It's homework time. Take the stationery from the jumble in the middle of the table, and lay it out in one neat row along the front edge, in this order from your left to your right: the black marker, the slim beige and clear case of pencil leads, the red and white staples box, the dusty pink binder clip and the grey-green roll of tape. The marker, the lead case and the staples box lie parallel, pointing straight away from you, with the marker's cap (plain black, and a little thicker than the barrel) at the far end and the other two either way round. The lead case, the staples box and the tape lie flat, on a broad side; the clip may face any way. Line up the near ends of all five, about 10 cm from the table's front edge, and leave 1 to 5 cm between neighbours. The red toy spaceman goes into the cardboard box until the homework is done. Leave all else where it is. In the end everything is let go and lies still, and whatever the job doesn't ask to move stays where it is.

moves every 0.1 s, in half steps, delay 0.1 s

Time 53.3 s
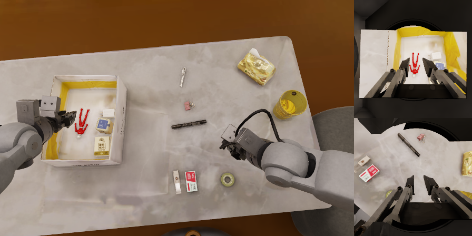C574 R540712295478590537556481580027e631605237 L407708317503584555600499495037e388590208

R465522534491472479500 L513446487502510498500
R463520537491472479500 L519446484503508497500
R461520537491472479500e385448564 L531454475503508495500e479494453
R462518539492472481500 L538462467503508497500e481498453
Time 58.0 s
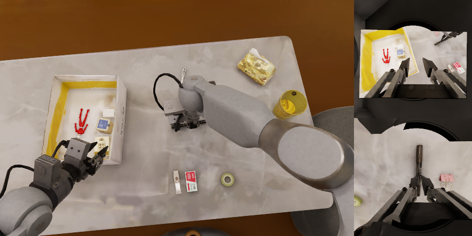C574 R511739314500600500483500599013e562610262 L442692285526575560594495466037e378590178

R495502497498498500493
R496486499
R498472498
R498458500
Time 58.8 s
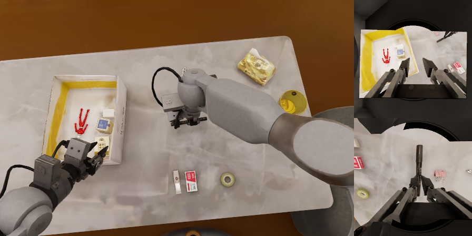C574 R511730314500600500482500598013e566605263 L442692285526575560594495466037e378590178

hold
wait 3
R493494485505510503490
R486486474507522505490
R479482460504528507490
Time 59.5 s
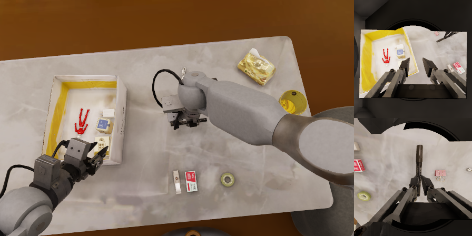C574 R511730312499600502488498599013e568604264 L442692285526575560594495466037e378590178

R472482457504532507490
R474490455502534508490
R489492461507532503490
R498498462504532501490
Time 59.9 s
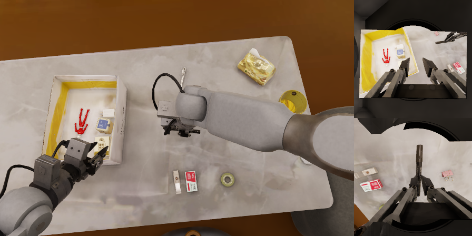C574 R504727304493600505514496599013e570596264 L442692285526575560594495466037e378590178

R490500455500532502490
R484498456501532504490e494482499
R482498457499532504490
R480500457497532503490
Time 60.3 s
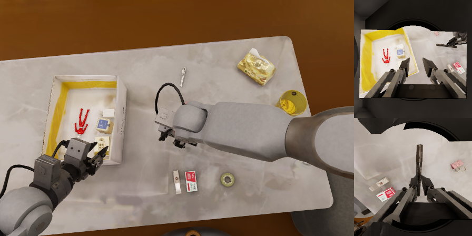C574 R501727296492599509540495592013e569591265 L442692285526575560594495466037e378590178

R478502458494534501490
R477502454492534500490e484502500
R478500456491534498490e477498499
R480500464495532497490
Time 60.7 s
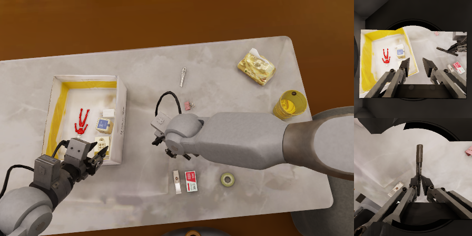C574 R497727287493600506562500578013e568593265 L442692285526575560594495466037e378590178

R477500462495534497490
R478502456493534497490
R476502456493534497490
R478506458495534495490e503552497
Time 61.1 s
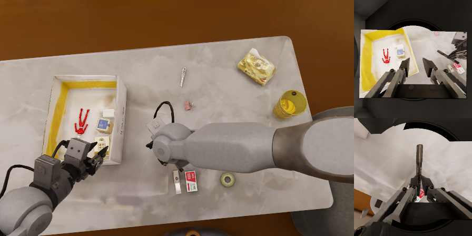C574 R493727279497600503581501559013e565596264 L442692285526575560594495466037e378590178

R476506458495534495490e509568494
R474510455494536499490
R475512462498536500490
R480520464500534500490e513572487
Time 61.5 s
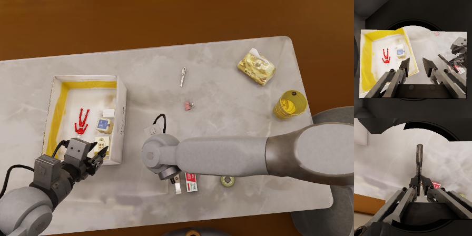C574 R489729272500600501593500536013e566606263 L442692285526575560594495466037e378590178

R482526465498530500490e520586481
R488520472497522503490
R494516491500514502490
R500518500500510500490e513552483
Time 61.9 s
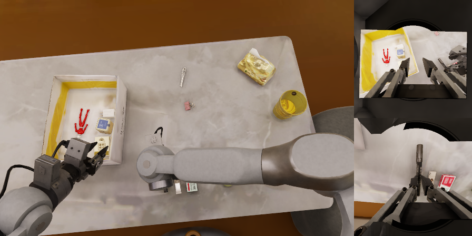C574 R486733266500600500598500518013e568617261 L442692285526575560594495466037e378590178

R502522498500510498490e516562478
R497518495498510500490
R496514499498508502490
R500514502e510542481
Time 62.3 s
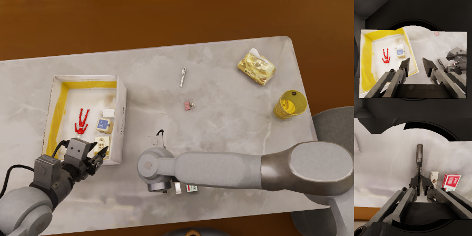C574 R486736266500600500599500512013e569626258 L442692285526575560594495466037e378590178

R502514502e511550477
R499514494
R498506498500500500515
R500502502500500498515
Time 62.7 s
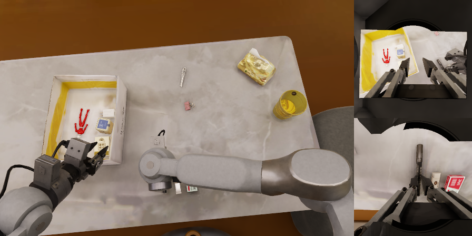C574 R486739266499600500599501510013e571632255 L442692285526575560594495466037e378590178

R500500498500500498512
hold
hold
hold
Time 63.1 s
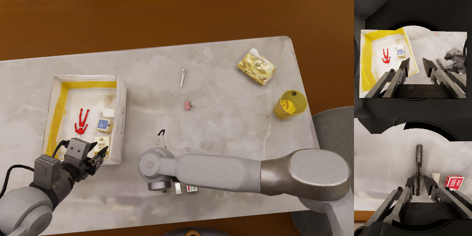C574 R486739266500600500599500510026e571631255 L442692285526575560594495466037e378590178

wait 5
R500486500
R500470500
R503454514501490504518
R508448525501480506518e534490505
R515458540503472505512e536488504
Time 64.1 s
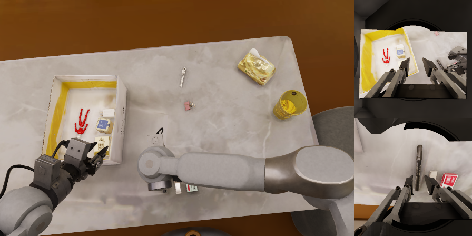C574 R487732267499600500599501516036e573629256 L442692285526575560594495466037e378590178

R516472544502468508500
R522484554503466505500
R527490559505466505500
R527496559503466505500
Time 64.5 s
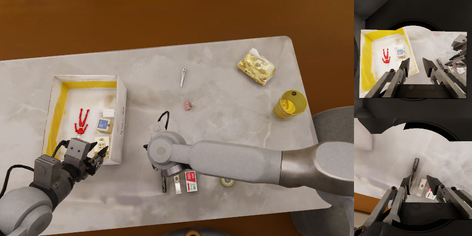C574 R489727276494600501591505540043e578623258 L442692285526575560594495466037e378590178

R530498561503466503500e491390535
R532498563507466503500
R545496572512464499500
R545502564508466500500e458402513
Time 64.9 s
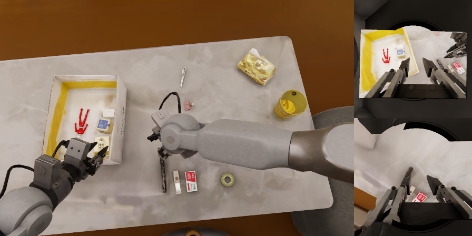C574 R492726286487599501578509562043e576606263 L442692285526575560594495466038e378590178

R539500565508466500500
R537500568508466500500
R532500561507468503500e486474501
R530498561509466502500
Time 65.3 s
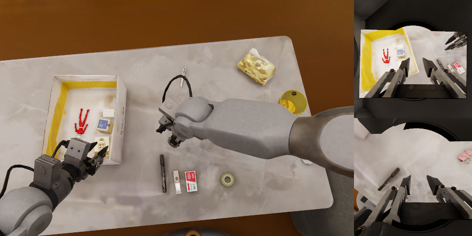C574 R499726297484599502558507581043e571594265 L442692285526575560594495466038e378590178

R530496563509466502500
R528498561509468504500
R528498563509468504500
R530498561509468502500
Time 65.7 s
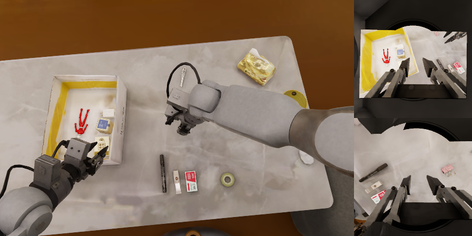C574 R503726309480598503535504594043e569591265 L442692285526575560594495466038e378590178

R528498563511468502500
R527500559511468502500
R526500552509470502500e512528499
R520500536506482501500e520528500
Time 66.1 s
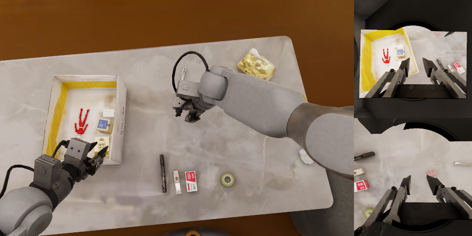C574 R508726320477597505510498599043e568592265 L442692285526575560594495466038e378590178

R513498530505488505500
R510498526505484505500
R516500527504486501500
R518502525504488499500
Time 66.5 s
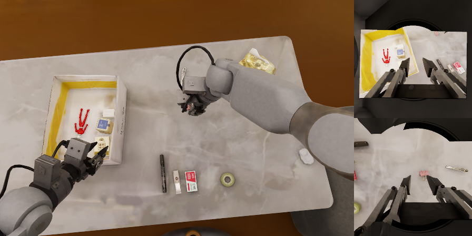C574 R510725326474596505497494600043e570596264 L442692285526575560594495466038e378590178

R510502518504492499500e512522499
R509502514502492500500e516522499
R505500511501492504500
R508498519505492503500
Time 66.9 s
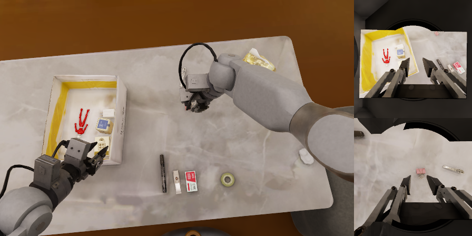C574 R512726329473596505489492599043e571600264 L442692285526575560594495466038e378590178

R510500516504492501500
R510502510
R509502504
Re508510498
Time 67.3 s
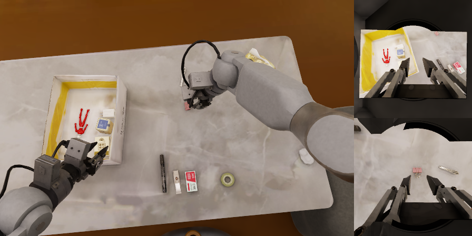C574 R513725331472596506485489598043e571601264 L442692285526575560594495466038e378590178

Re508510498
hold
hold
R506502499
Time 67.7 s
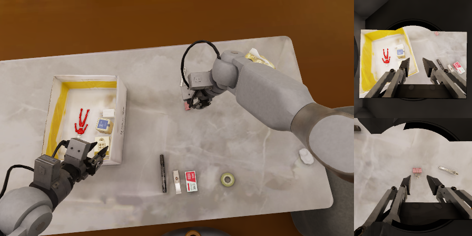C574 R513725331472596506485489598043e572601264 L442692285526575560594495466038e378590178

hold
hold
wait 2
R496516501
R492530502
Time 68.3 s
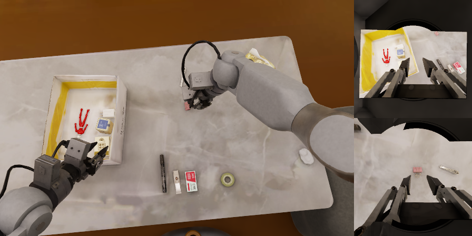C574 R513726331472596506485489598043e571602264 L442692285526575560594495466038e378590178

R486542501
R487544505
R489540506
R491534506e479554486
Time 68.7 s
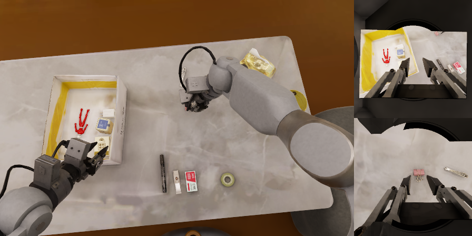C574 R511734331472596506485490598043e567610263 L442692285526575560594495466038e378590178

R493522506e487542488
R488512503
R493504504500500500475
R496500501500500500475
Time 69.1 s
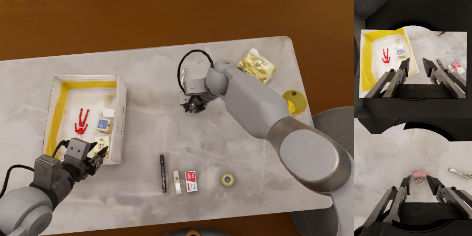C574 R511739332473596506485490598040e565617261 L442692285526575560594495466038e378590178

R496498501500500500482
R496498501500498500487
R498498502500500500487
R496500501500500500487
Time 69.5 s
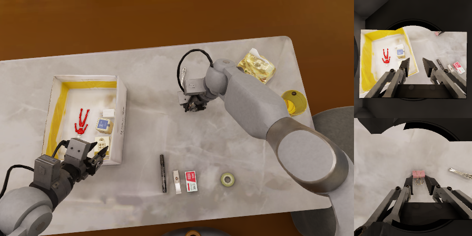C574 R510739332473596506485490598032e564617261 L442692285526575560594495466038e378590178

R496486501
R496472501
R497454503
R498448502
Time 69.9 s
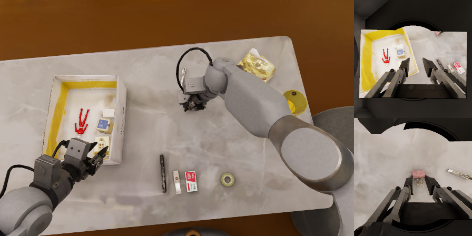C574 R510736332473596505485490598032e565614261 L442692285526575560594495466038e378590178

R494466499e526480505
R494488499e516500500
R493498495
hold
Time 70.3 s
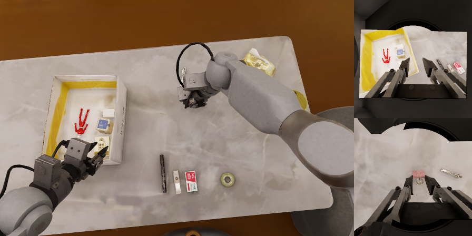C574 R510730332473596506485490598032e570610263 L442692285526575560594495466038e378590178

hold
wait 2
R503494485
R506490472
R506486454496500501490
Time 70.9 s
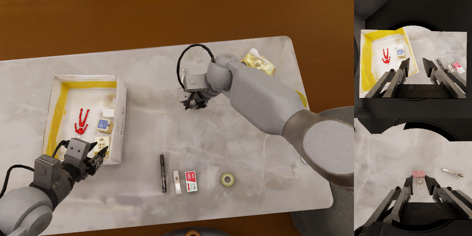C574 R511730330473596506486490598032e573609263 L442692285526575560594495466038e378590178

R504484442
R505486438e563480496
R504490434e562490492
R501494432497500503490
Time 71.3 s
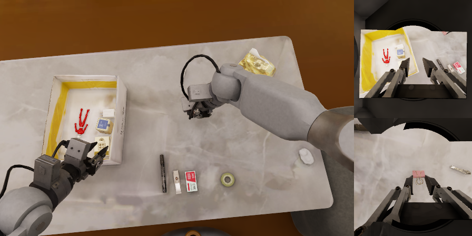C574 R514727320474596505486491599032e584603263 L442692285526575560594495466038e378590178

R501494432
R506496435496500501490
R506498435
R507500437
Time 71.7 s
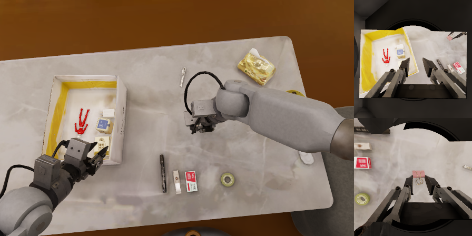C574 R516727308473596504487493599032e593601261 L442692285526575560594495466038e378590178

R508500435496500501490
R510500434
R511500438
R510502436496500501490
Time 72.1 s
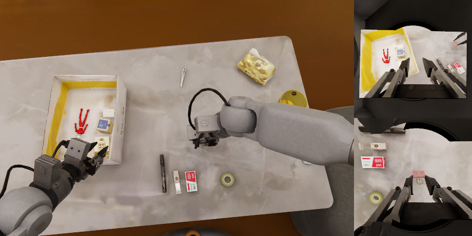C574 R518727296473596503487494599032e600600259 L442692285526575560594495466038e378590178

R510502434
R512502436
R510502434496500499490
R510502432e513486495
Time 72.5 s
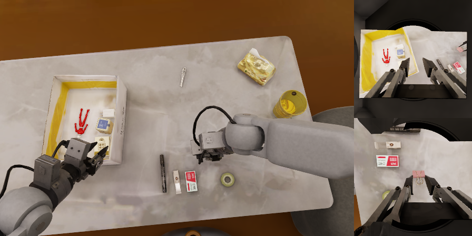C574 R521727284473596501488495599032e607599256 L442692285526575560594495466038e378590178

R510500436e513482495
R514502435496500499490
R514504435
R512508436
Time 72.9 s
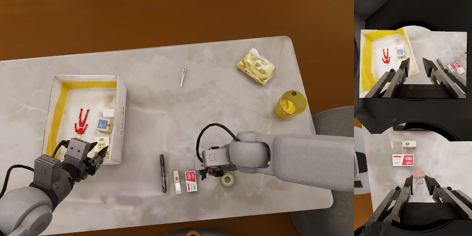C574 R523727272473596500489497599032e610597255 L442692285526575560594495466038e378590178

R514512433e505492497
R511520440496500499490e495492503
R509524455
R505522466
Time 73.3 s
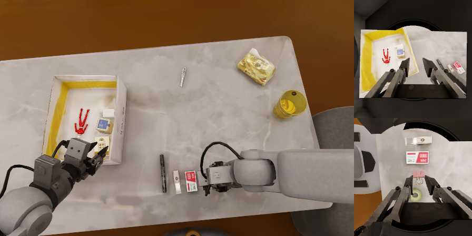C574 R526730261474597499489498599032e612597254 L442692285526575560594495466038e378590178

R503524477496500501490
R500524490e474492514
R502522498e469486517
R504516501
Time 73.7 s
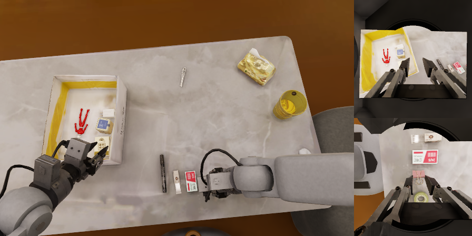C574 R526734257473596497489500599032e610598255 L442692285526575560594495466038e378590178

R504514501
R500514500
R500518498e476496511
R500516498e472492512
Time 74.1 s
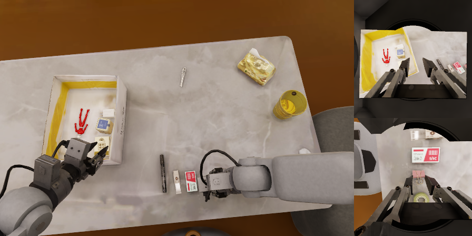C574 R526737257473596497489500599032e607598256 L442692285526575560594495466038e378590178

R502508502500500498515
R503502503500502500515
R500500502500500500512
hold
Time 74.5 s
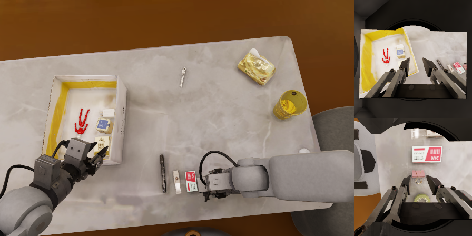C574 R526738257474596497490500599044e604597257 L442692285526575560594495466038e378590178

hold
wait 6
R500484500
R500468500
R500458500
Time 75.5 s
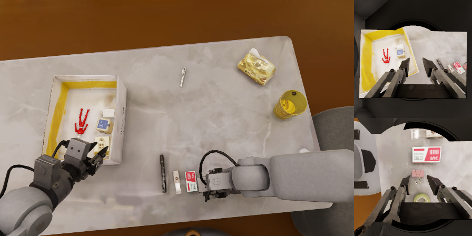C574 R526736257474596497489500599046e605595257 L442692285526575560594495466038e378590178

R500454500
R502450502e503450497
R506450501e502446498
R513454501
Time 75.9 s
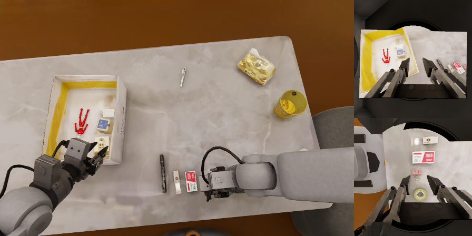C574 R527727257474596497490500599046e607588256 L442692285526575560594495466038e378590178

R514456497
R520458500
R522458499e513450485
R521466502e506452489
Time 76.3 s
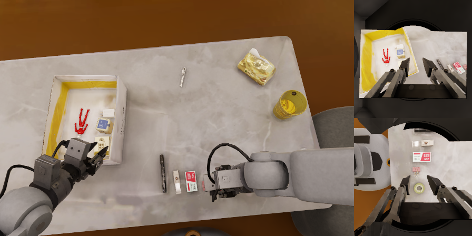C574 R530718257474596497489500599046e610579254 L442692285526575560594495466038e378590178

R516472500
R510484498
R504494499
hold
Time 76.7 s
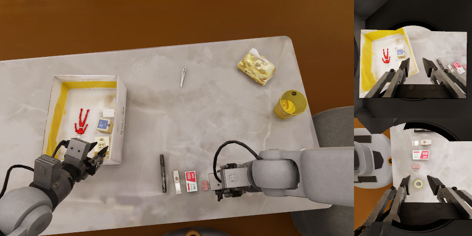C574 R532713258474596497489500599046e611573252 L442692285526575560594495466038e378590178

hold
hold
hold
hold
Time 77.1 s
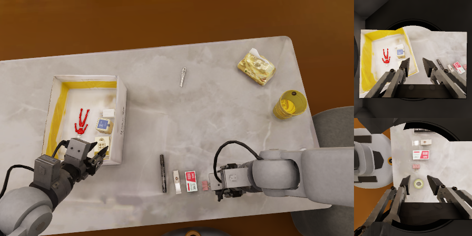C574 R532713258474596497489500599046e611573252 L442692285526575560594495466038e378590178

hold
hold
hold
hold
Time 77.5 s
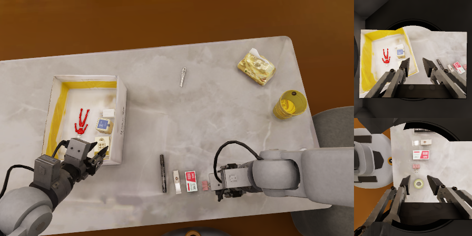C574 R532713258474596497489500599046e611573252 L442692285526575560594495466038e378590178

hold
hold
hold
hold
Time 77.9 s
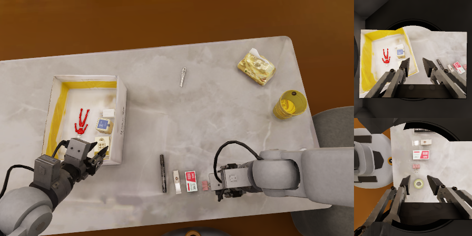C574 R532713258474596497489500599046e611573252 L442692285526575560594495466038e378590178

done
